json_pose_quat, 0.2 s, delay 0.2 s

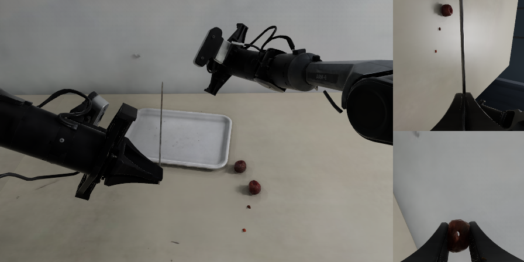R 652 -55 160, 84 49 -25, 48 -45 75, 18. L 277 43 160, 5 -84 -54, 5 -54 84, 2. Camera 1 -18 459, 77 -1 -63, -2 -100 -1
{"right": {"position": [0.652, -0.055, 0.160], "rotation": [0.110, 0.601, 0.514, 0.602], "gripper": 0.018}, "left": {"position": [0.277, 0.043, 0.160], "rotation": [0.481, 0.876, 0.035, 0.007], "gripper": 0.002}}

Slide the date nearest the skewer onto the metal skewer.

{"right": {"position": [0.633, -0.017, 0.179], "rotation": [0.211, 0.307, 0.685, 0.626], "gripper": 0.017}, "left": {"position": [0.268, 0.036, 0.177], "rotation": [0.501, 0.865, 0.015, 0.006], "gripper": 0.000}}
